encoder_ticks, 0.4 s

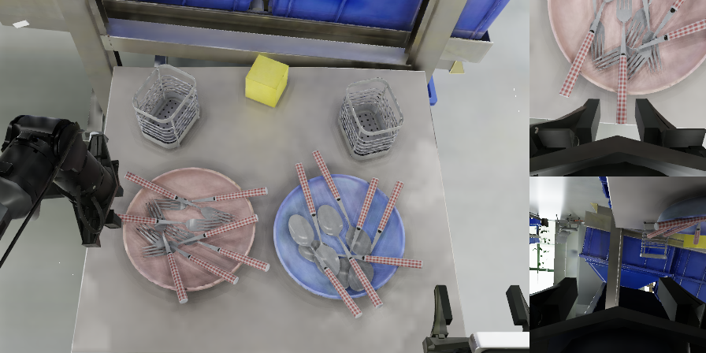R joints 1 2 3 -12 12 9, 186 -304 125, 98 -2 -21, 1 100 -8, 84. L joints -12 96 -74 -6 67 -102, 326 212 82, 6 -14 -99, -100 -5 -6, 37. Camera -2 8 860, 44 -3 -90, 1 -100 3
2064,2066,2078,1913,2184,2151,84,1916,3138,1206,1984,2812,884,37

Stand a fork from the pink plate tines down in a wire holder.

2064,2066,2078,1913,2184,2151,84,1914,3164,1212,1985,2807,888,36
